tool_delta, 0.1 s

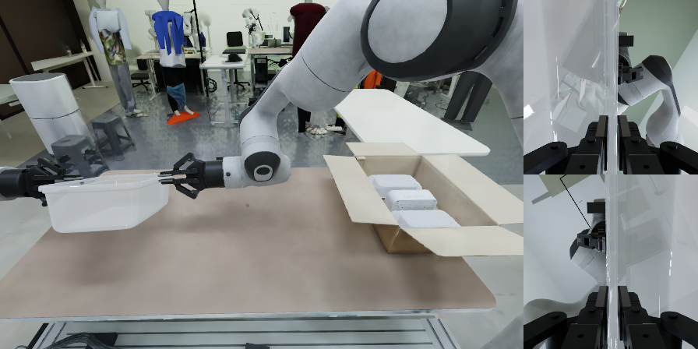R -260 373 541, -99 2 -10, 6 87 -49, 7. L -497 371 525, 100 3 9, -2 -87 49, 7. Camera 556, 0 56 83, 100 1 0

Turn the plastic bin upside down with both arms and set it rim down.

R490485474503501549493 L489515533499496451493
